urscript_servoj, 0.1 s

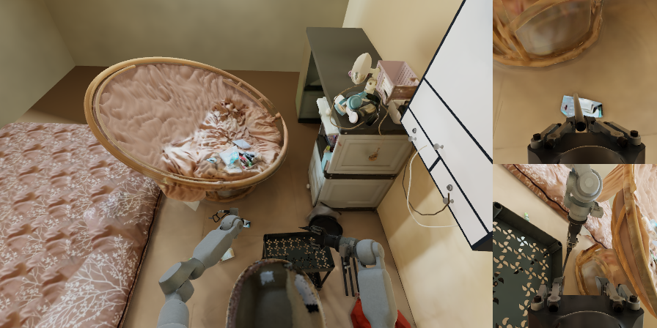R joints -46 56 30 90 -13 27 -65, 549 -181 404, 46 77 -43, 67 2 74, 47. L joints 12 -75 26 -48 -72 34 -31, 729 133 185, 58 0 -81, 0 -100 0, 13. Camera -51 34 1489, 68 4 -73, 6 -100 0
servoj([-0.8017, 0.9704, 0.5219, 1.5750, -0.2337, 0.4680, -1.1390]) # right
rq_move(131) # right
servoj([0.2130, -1.3140, 0.4472, -0.8358, -1.2614, 0.5998, -0.5455]) # left
rq_move(221) # left

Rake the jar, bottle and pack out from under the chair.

rq_move(129) # right
servoj([0.2871, -1.2343, 0.4623, -1.0475, -1.3457, 0.6142, -0.6705]) # left
rq_move(255) # left
